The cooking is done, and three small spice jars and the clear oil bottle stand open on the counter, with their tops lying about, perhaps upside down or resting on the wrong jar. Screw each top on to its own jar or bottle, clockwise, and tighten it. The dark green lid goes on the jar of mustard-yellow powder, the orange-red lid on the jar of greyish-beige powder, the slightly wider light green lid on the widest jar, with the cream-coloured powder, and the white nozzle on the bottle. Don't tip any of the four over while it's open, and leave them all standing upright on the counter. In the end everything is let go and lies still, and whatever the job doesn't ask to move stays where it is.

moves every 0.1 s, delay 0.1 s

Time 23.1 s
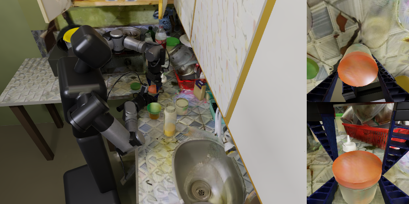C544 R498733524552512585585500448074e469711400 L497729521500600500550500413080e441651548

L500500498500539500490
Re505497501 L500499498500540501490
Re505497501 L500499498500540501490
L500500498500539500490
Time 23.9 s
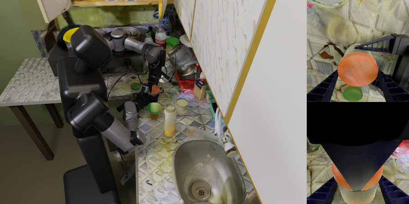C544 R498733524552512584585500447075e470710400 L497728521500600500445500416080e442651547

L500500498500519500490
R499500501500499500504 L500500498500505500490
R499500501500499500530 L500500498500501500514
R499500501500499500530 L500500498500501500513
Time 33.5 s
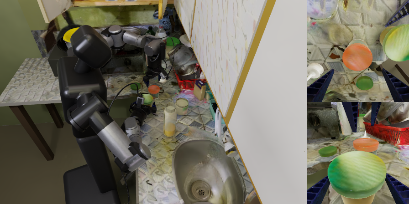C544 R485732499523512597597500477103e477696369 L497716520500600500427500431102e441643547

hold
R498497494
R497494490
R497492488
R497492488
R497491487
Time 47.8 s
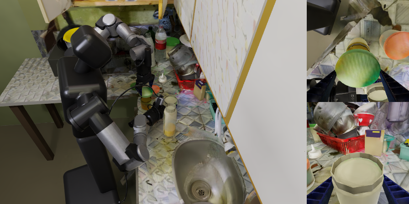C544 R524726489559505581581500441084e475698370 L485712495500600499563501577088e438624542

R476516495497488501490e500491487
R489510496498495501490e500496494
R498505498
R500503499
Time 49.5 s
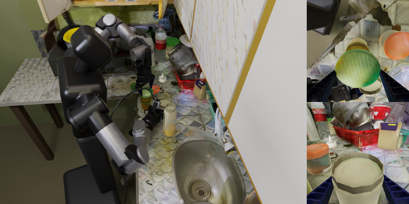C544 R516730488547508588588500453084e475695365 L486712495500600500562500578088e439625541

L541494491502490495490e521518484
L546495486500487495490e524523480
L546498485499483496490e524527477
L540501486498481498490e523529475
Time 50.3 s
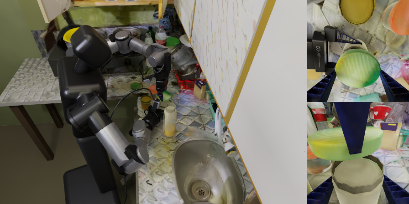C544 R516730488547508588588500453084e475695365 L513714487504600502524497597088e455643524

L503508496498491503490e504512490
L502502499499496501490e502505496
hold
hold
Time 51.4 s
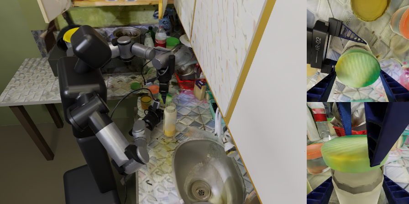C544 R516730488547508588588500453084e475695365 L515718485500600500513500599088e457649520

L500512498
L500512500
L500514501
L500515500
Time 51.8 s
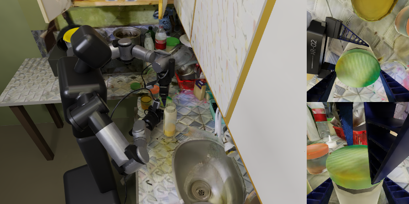C544 R516730488547508588588500453084e475695365 L515723484500600500513500599088e457651520

R500500500500500500507 L500508500500517500490
L500505500501534500490
L500502500500539500490
L499501500500540500490
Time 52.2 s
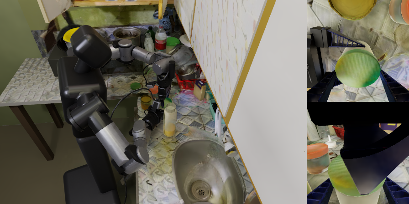C544 R516731488547508588588500452085e475695365 L515725484500600500544500590088e457653520

L499501500500539500490
L499501500500539501490
L499501500500539501490
L500501500500539500490
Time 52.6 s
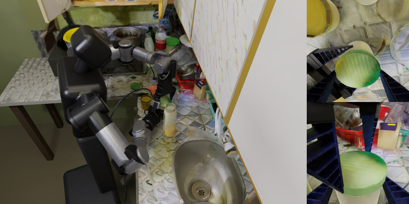C544 R516731488547508588588500452085e475695365 L515725485500600500587500549088e457653519

L500501500500539500490
L499501500500539500490
L499501500500539500490
L499500500500539501490
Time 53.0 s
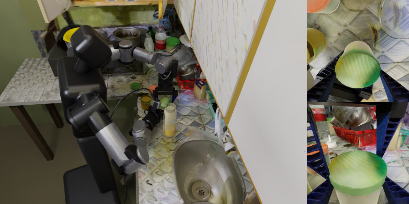C544 R516731488547508588588500452084e475695365 L515726485501600500600499492088e458653517

L500500500500539501490
L500500500500539500490
L500500499501540500490
L500500500501540500490
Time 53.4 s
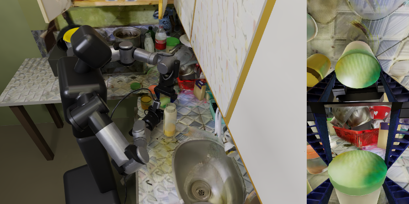C544 R516731488547509588588500453085e475695365 L515726485500600499578500438088e459653514

L500500500500540500490e501494494
L500500500500540500490e501494495
L500500502501539499490
L500500501501540500490
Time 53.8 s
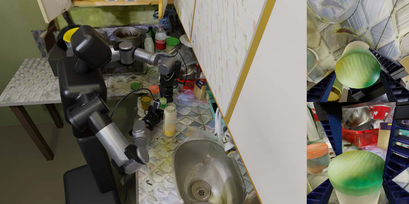C544 R516731488547508588588500452085e475695365 L515726484500600499530499405088e459652511

L500500500501540500490
L500500500501539500490
L499500500500540500490
L499500500500541500490
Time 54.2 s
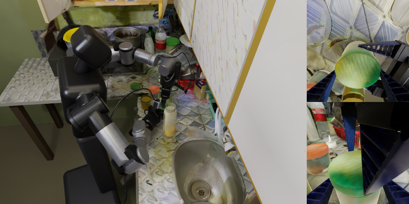C544 R516730488547508588588500453085e475695365 L515726484500600500465499407088e459652510

R500500500500500500490 L500500501501537500490
L500500501501533499490
L499500501501520500490
L499500502501506500490
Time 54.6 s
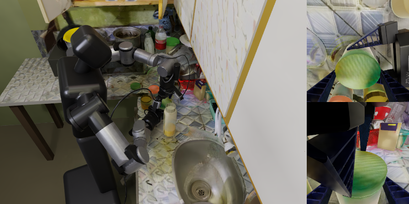C544 R516730488547508588588500453085e475695365 L515726484500600500430500429088e459651510

R499501500500500500520 L499500501500501500514
R499500500500500500520 L499500501500501500509
R500501500500500501514 L500500501500501500507
hold
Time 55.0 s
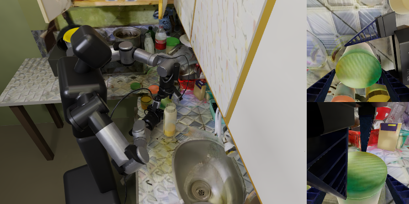C544 R516730488547508588588500453103e475695365 L515726484500600500428500431096e459651511

hold
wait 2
R500494499 L500496500
R500488498 L500493500
R498484499 L500490500
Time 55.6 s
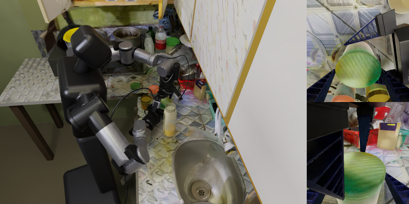C544 R517729488547509588588500452103e476694365 L515725484500600500427500431096e459651511

R497485500 L500489500e500488498
R497485500 L501489499e500488498
R497485499 L502490503
R497485499 L500491501
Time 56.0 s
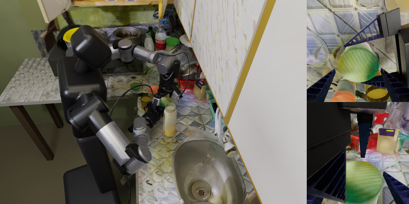C544 R516723487547509588588500452103e478690363 L515721484500600500427500431096e459648511

R497485499 L500490500
R498490500 L500492499
R498496500 L501496499500500500507
L500498500500500500507
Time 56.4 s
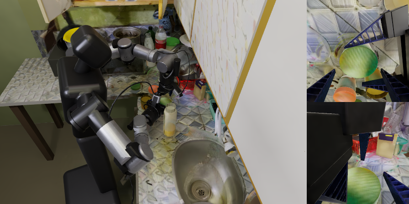C544 R516718487547508588588500453103e480687362 L515719485500600500427500431097e459646510

L500499499500500500505
hold
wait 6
L500500504499497500500e499500506
L500499516497491498500e496499521
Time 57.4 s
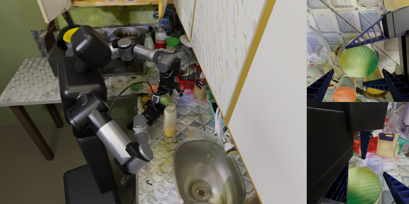C544 R515718487547508588588500453103e480687362 L515718485500600500428500430102e458646514

L499499532495483497500e490498542
L494500543494477496500e482498555
L488501548493474496500e474499561
L480502548493474497500e468499560
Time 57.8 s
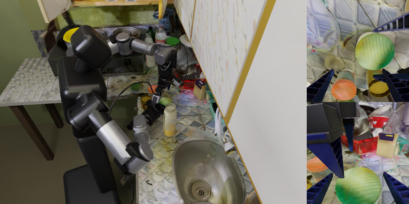C544 R515718487547508588588500453103e480687362 L514717498506600494450498413102e453645527

L476502542493476498500e465498552
L477502532495481499500e469498539
L484502519497489500500e480499523
L492501506499496500500e491500509
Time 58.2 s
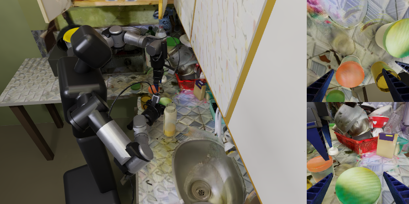C544 R515718487547508588588500453103e480687362 L506717514512599488480491403102e442644546

L498501501
hold
hold
hold
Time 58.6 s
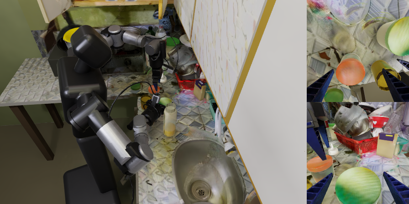C544 R515718487547508588588500453103e480687362 L505718515512599488482490402102e439644549

L495502507500498501500e495501505
L483506521500492502500e484500515
L466510539502484504500e470499526
L448515550503479506500e457498532
L436517553503477507500e449496532
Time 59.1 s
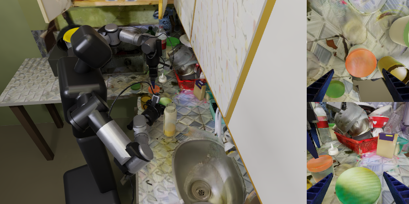C544 R515718487547508588588500453103e480687362 L493721529510599492503492400102e429643557

L429517549504476508500e445495528
L431514539504478508500e449494520
L441510526503483507500e458493513
L462506515502489504500e473495507
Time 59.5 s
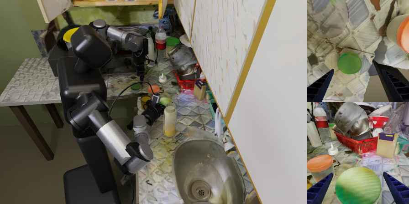C544 R515718487547508588588500453103e480687362 L470725545502600499532498405102e412641565

L484503505501496502500e489498503
L496502500
hold
hold
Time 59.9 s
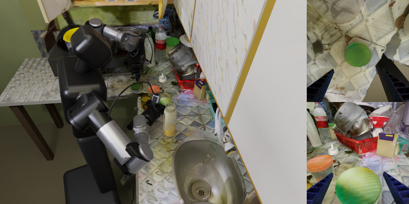C544 R515718487547508588588500453103e480686362 L463726547500600500539500408102e406640567

hold
R489496503499498497500e502498500
R466489505500492493500e504493499
R460485506501490493500e505491498
R478493503500495497500e503495499
R494497502
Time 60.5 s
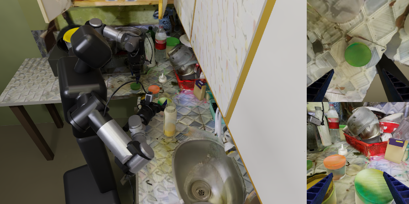C544 R505715488540506591592494460103e481684361 L463727547500600500538500408102e406640567

R500499501
hold
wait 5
R478505500499495502500e500498498
R437516498496486507500e499494493
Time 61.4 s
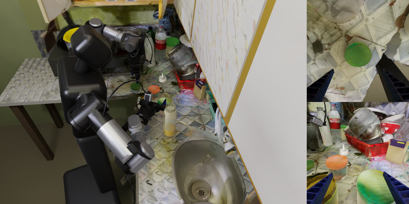C544 R501715489538506592593494463103e481684361 L463727547500600500538500408102e406640567

R425518495495483509500e499493492
R458509495498491505500e499495495
R491501498
hold
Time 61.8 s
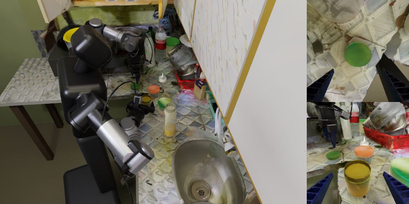C544 R483719487523512597597500477103e481682360 L463727547500600500538500408102e406640567

hold
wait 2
R502509506e504504509
R506527522500500501500e512514530
R507540536e516520548
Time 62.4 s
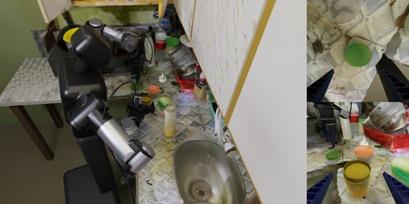C544 R483722490523512597597501476103e482683363 L463727547500600500538500408102e406640567

R505533531499499498500e513515543
R502516515e506506521
R501505503
hold
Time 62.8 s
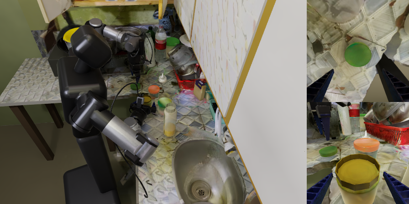C544 R485732499523512597597500477103e487688375 L463727547500600500538500408102e406641567

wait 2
L501516501e502509501
L501548501e506527502
L497557499e506532502
L495532498e501518501
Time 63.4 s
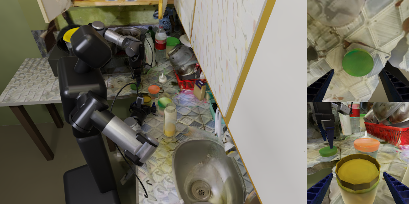C544 R485732499523512597597500477103e487688375 L464738547500600501538501407102e408646567

L499506501
L502499502
hold
hold
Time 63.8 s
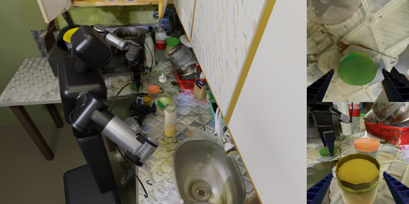C544 R485732499523512597597500477103e487688375 L463743547500600500538500408102e409650567

R500500500500500500460 L500500501500500500460
R500500500500500500460 L500500501500500500460
R500500500500500500460 L500499501500500500460
R500500500500500500460 L500499501500500499460
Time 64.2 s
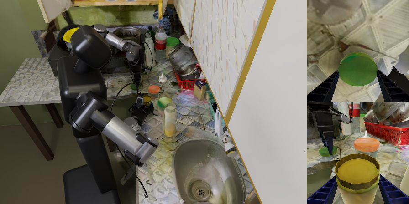C544 R485732499523512597597500477072e487688375 L463743547500600500538500407076e408650567

R500500500500500500460 L500499501500500499460
R500500500500500500460 L500500500500500500460
hold
hold
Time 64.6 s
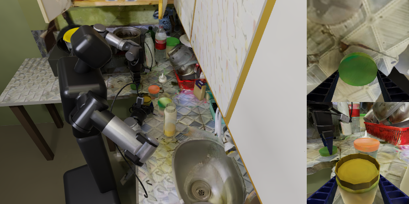C544 R485732499523512597597500477072e487688375 L463743547500600500538500407076e409650567

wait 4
L514487478497501499490e511500497
L538457429491504496490e534497489
L548431392488509495490e552492479
L532438409491510496490e544490479
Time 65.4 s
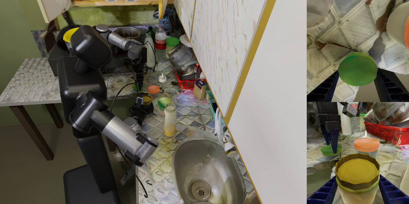C544 R485732499523512597597500477072e487688375 L472732529501600492536492407076e415649565

L511470459496506498490e519494490
L501493493
hold
hold
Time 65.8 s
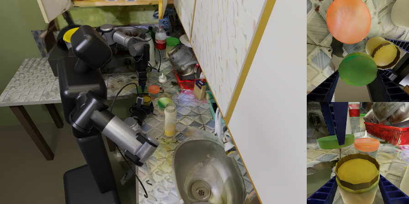C544 R485732499523512597597500477072e487688375 L477721512503599486529486405076e426647560

hold
L502499494e506499497
L509498481503500501490e521495486
L515496467506500503490e538490472
L517494463509501503490e543485462
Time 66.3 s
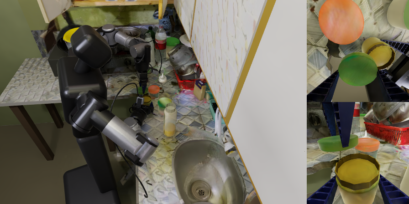C544 R485732499523512597597500477072e487688375 L479720507502599488529488405076e430646556

L515494468510500501490e537483462
L509496480508500500490e523487472
L503498493504500500490e510494487
hold
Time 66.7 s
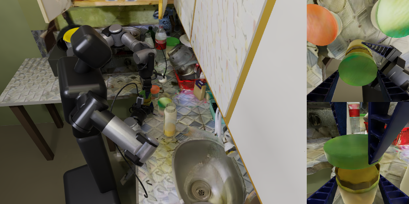C544 R485732499523512597597500477072e487688375 L484718496500600499529499404076e443641544

hold
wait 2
L500501500500478500490
L500501500500456500490
L500500501500450500490
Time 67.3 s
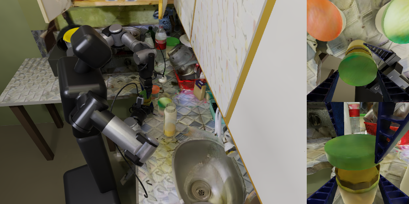C544 R485732499523512597597500477072e487688375 L484718496500600500551500414076e443640544

L500500500500450500490
L499500500500450500490
L499500500500450500490
L499500500500449500490
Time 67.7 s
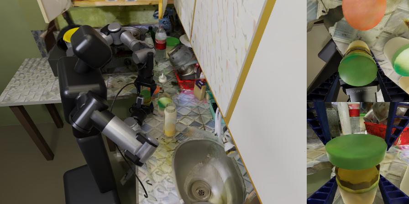C544 R485732499523512597597500477072e487688375 L484718496500600500599500483076e441638545

L499500500500450500490
L499500500500450500490
L499500500500450500490
L499500500500472500490
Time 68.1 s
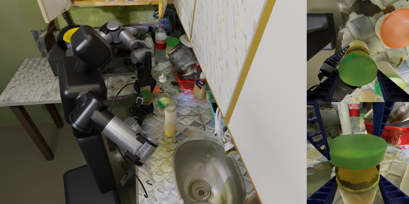C544 R485732499523512597597500477072e487688375 L484718496500600500587500549076e440636546

L499500500500494500490
hold
hold
L499506500
L500512499
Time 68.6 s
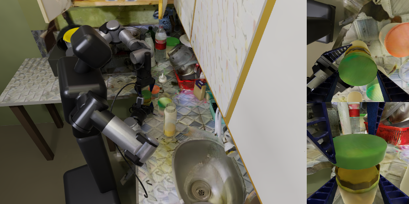C544 R485732499523512597597500477072e487688375 L484718496500600500579500561076e440635546

L500516499
L500513499
L500510500
L500510500
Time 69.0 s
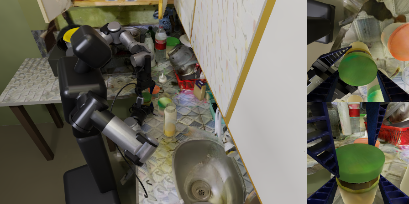C544 R485732499523512597597500477072e487688375 L484723495500600500579500561076e441637546

L500507500500485500490
L500503500500470500490
L500500500500466500490
L500500500500467500490
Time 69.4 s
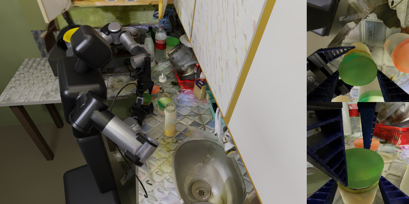C544 R485732499523512597597500477072e487688375 L484725495500600500558500581076e441638545

L500505500500482500490
L500510500501496500490
R500499500500500500507 L500508500500517500490
L500507500500535500490
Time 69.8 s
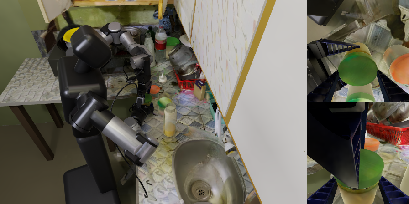C544 R485732499523512597597500477072e487688375 L485725495500600500543500590076e441637545

L499507500500539500490
L498506501500539501490
L498505501500540501490
L498505501500539501490
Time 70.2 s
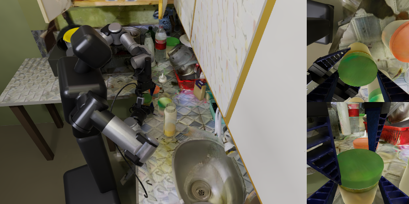C544 R485732499523512596597500477073e487688375 L485726495501600500585500552076e442639545

L498505501501539501490
L498505501501539501490
L498505501500539501490
L499504501500539500490
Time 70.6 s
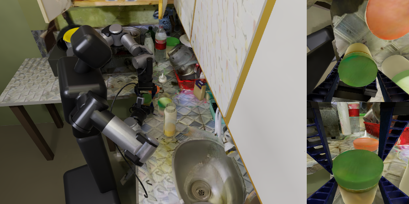C544 R485732499522512597597500477073e487688375 L484727495500600500599500488076e442641545

L501500500500539500490
L501500500500539500490
L501500500500539500490
L501500500500539500490
